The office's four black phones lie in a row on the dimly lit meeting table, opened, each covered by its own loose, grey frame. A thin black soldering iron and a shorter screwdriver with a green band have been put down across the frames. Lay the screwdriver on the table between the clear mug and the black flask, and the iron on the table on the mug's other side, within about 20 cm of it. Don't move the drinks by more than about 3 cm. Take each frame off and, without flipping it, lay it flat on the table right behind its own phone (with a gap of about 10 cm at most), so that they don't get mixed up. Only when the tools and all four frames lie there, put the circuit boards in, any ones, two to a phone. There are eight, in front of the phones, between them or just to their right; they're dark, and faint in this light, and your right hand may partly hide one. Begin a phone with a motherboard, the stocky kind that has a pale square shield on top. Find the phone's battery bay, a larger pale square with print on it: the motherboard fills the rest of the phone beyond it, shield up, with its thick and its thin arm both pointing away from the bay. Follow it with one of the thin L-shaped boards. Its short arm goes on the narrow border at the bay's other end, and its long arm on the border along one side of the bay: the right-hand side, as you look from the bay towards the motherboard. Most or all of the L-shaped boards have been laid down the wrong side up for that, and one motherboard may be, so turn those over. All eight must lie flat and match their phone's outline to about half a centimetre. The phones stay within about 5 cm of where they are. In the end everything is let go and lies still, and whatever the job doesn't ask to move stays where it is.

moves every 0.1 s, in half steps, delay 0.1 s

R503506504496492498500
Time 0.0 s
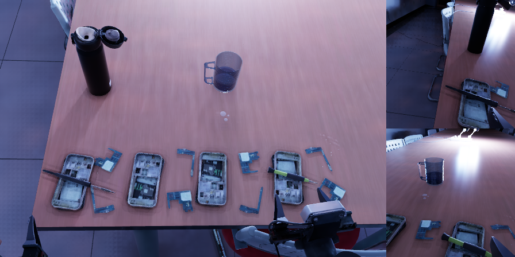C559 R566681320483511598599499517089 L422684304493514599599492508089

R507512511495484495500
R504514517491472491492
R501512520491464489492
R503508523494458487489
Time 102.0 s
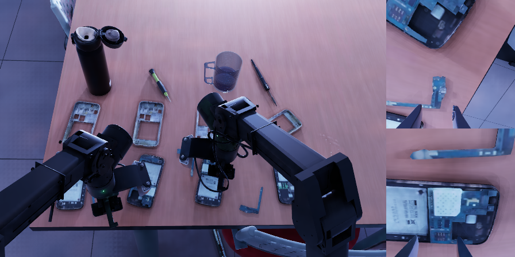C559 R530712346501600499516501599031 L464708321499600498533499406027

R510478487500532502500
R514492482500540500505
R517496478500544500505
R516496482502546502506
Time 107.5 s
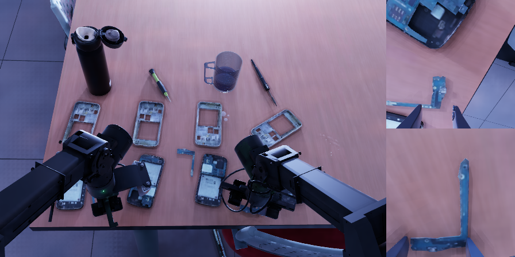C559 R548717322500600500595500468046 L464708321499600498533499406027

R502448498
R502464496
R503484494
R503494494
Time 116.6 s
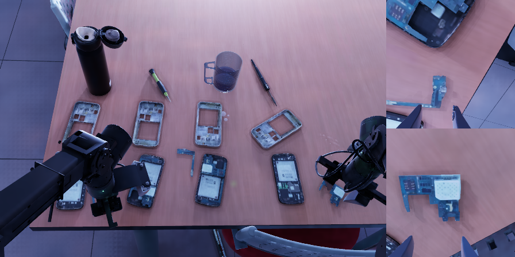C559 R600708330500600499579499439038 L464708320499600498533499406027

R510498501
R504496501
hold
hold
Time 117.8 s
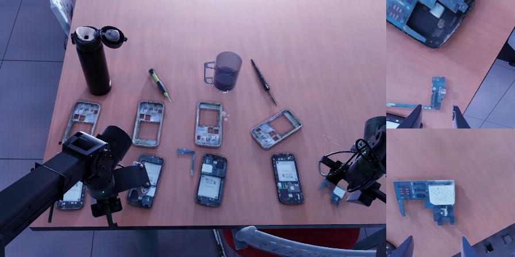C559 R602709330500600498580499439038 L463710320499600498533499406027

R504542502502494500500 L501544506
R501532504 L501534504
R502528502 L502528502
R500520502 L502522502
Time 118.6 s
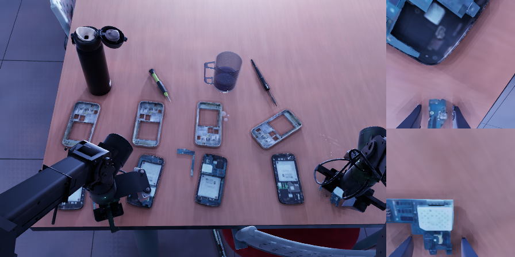C559 R602717329499600499581500442038 L464717321500600499533499406027

R500510502502500500462 L502516502500498500473
R498510500500500500476 L497516510504498502485
R500510498498500500479 L497516510504500502487
R500510498498500500479 L497516510504500502487
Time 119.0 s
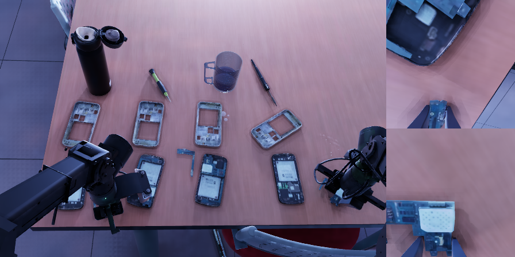C559 R602717330499600500581500442023 L464717320501600497533497406014

R500510498498500500479 L497516510504500502487
R500492498 L497498510
R500474498 L499482510
R501460496 L497468508
R500452498 L498458502
R500468498 L496470498
R500484498 L498488498
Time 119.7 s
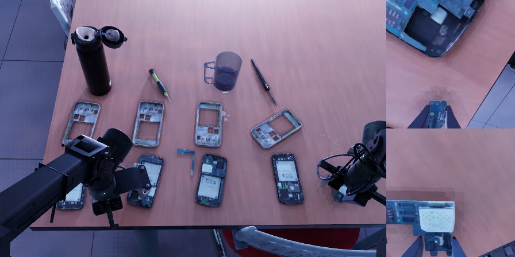C559 R602712330499600499581500442023 L464712321500600499533499406014

R500494498
R500494500
R500494500
R500494500
R502496500
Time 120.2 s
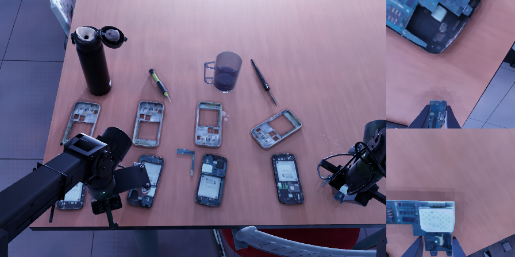C559 R602711330499600498581500442023 L464711321500600499533499406014

hold
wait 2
R490498501500490498506
R480496501500482498500
R466498502500472500500
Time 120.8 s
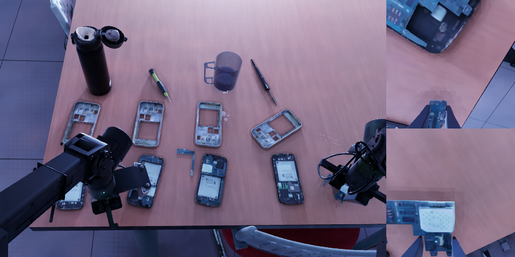C559 R602710330500600499583500444023 L464711321499600499533499406014

R456500500500464502500
R452498500500458500500
R449498502500456500500
R449498502498456502500
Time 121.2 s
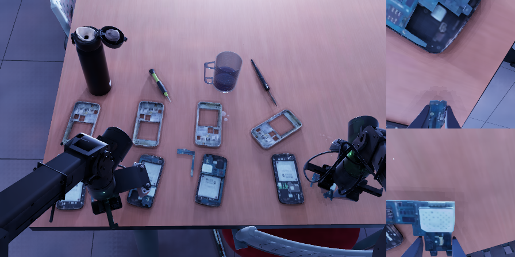C559 R594709331500600500593500465023 L464711321499600499533499406014

R450498500498458502500
R452500500498460500500
R455500502500464500500
R474504499500476500500
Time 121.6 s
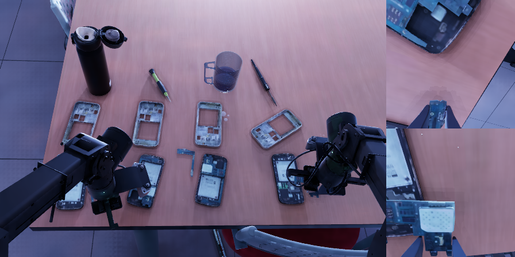C559 R585708331500600500599500490023 L464711321499600499533499406014

R482504498500482500500
R482506500500484500500
R482510502500484500500
R484514502500486502500
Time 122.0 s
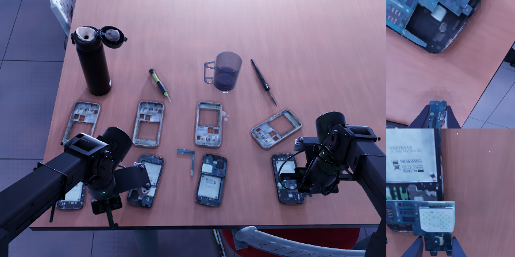C559 R581709331500600500600500502023 L464711321499600499533499406014

R490512501498492502500
R494516499
R494518497
R496522499500498500500
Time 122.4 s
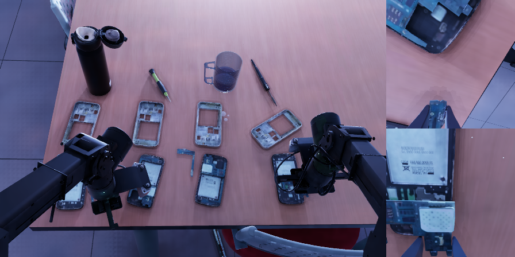C559 R580710332500600499600500507023 L464711321499600499533499406014

R496522499
R496518499
R498510500
R498508500
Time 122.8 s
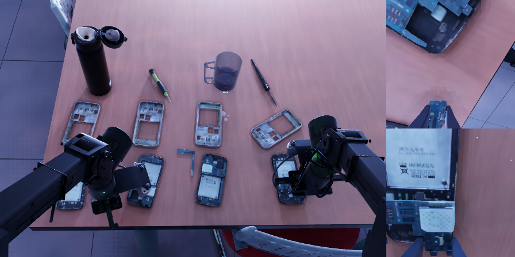C559 R579712332500600500600500507023 L464711321499600499533499406014

R498506500
R498506498
R498506498
R500506498
R500504500
hold
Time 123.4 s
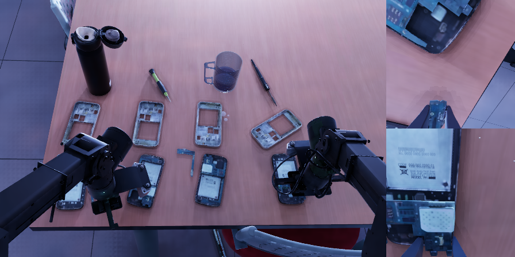C559 R579713331500600499600500507023 L464711321499600499533499406014

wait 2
R498504498
R496508498500502502500
R496510498
R498508500
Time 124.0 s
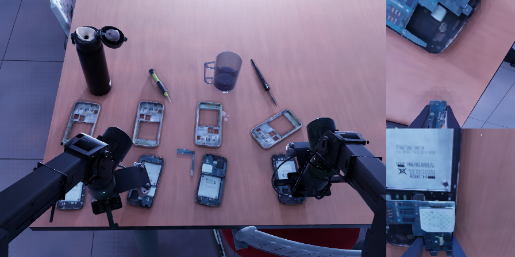C559 R579714331500600499600500507023 L464711321499600499533499406014

R498506502
hold
hold
hold
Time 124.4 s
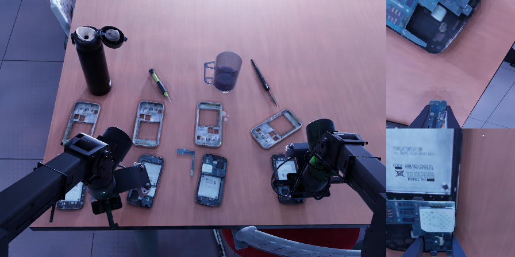C559 R579715331500600499600500507023 L464711321499600499533499406014

hold
R498500500500502502514
R498500500500502502511
R500500500500500500507
hold
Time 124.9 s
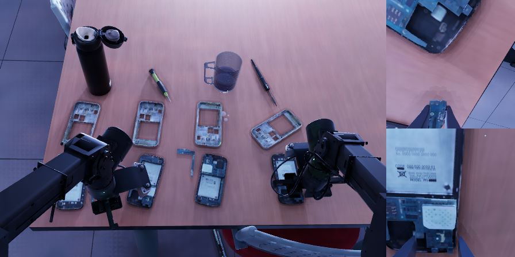C559 R579715331499600499600501507033 L464711321499600499533499406014

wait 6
R500486500 L504494502495494495506
R500472500 L509490505489490491500
R494458499501498504500 L519484507482482482500
R490450499505496507500 L523480507479478477500
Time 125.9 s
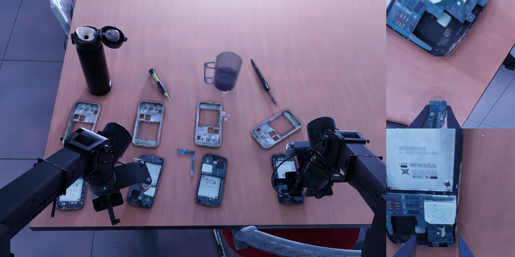C559 R579713331499600499600501507033 L465710322503600495537494407014

R472458496510488515500 L527476508475476475500
R460466497515482524500 L528476506473476474500
R450474498520478531500 L528476504471474474500
R443476501522476533500 L528474504471474472500
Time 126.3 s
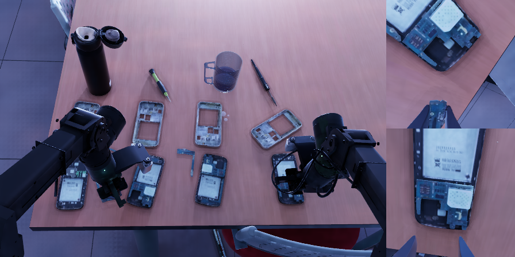C559 R574706331489599506599510514033 L469706325519597483548476416014

R443476505524476533500 L530474506471474472500
R443476505524474533500 L531472506471474472500
R441476505526474534500 L531472506471474472500
R441474503526474534500 L531472506473474472500
